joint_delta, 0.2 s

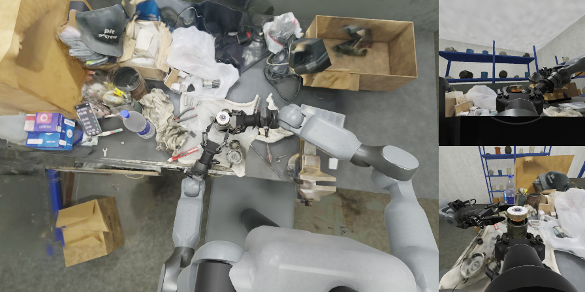R joints -5 76 -62 63 47 -2 -34, 452 261 84, -6 87 -49, 100 7 0, 63. L joints 87 -70 -33 -89 -21 -44 20, 425 258 171, 91 -28 29, -28 -96 -6, 67. Camera 185 239 1065, 17 2 -99, 12 -99 0

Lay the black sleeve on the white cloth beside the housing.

R500500500500500500500493 L578465420435685499449492
